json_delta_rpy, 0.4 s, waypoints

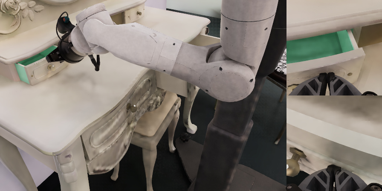R 112 -271 690, 67 24 -71, 34 -94 0, 0. L 494 224 806, 81 -12 -57, -15 -99 0, 0. Camera -89 658 1174, 43 -68 -60, -85 -53 0

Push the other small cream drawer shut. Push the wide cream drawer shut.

{"right": {"position": {"x": 79.6, "y": 0.5, "z": 0.8}, "rotation": {"roll": 0.1, "pitch": -0.5, "yaw": 0.3}}, "left": {"position": {"x": 28.0, "y": -0.2, "z": -0.2}}}
